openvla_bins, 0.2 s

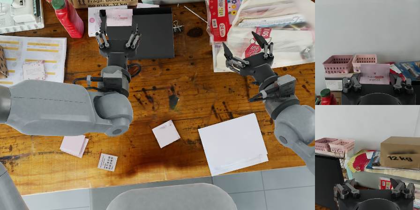R 219 -179 1069, -34 -75 57, 93 -35 9, 87. L -100 -229 1043, 0 -89 45, 100 1 2, 69. Camera 1314, 0 -25 -97

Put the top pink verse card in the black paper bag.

128 128 128 128 128 128 249 128 121 129 136 129 126 178
